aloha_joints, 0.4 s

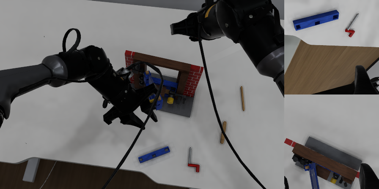R joints 30 102 -97 -4 58 13, 410 -81 332, 46 20 -87, 32 -95 -5, 15. L joints -31 110 -64 -47 51 -26, 244 3 171, -22 -59 -78, 49 -76 43, 30. Camera 5 -17 886, 39 5 -92, 13 -99 0
[-0.547, 1.915, -1.124, -0.825, 0.898, -0.459, 0.30, 0.524, 1.778, -1.693, -0.063, 1.013, 0.231, 0.15]

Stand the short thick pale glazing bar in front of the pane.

[-0.646, 1.947, -1.190, -0.761, 0.868, -0.307, 0.29, 0.524, 1.778, -1.693, -0.063, 1.012, 0.231, 0.14]
